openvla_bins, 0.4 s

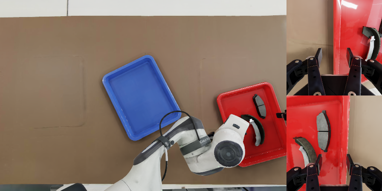R 598 78 787, -32 11 94, 92 -21 34, 52. L 357 152 796, 40 0 92, 88 -28 -38, 53. Camera 865, -1 -11 -99

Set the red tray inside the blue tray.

126 133 147 127 128 127 153 131 128 137 128 128 128 153
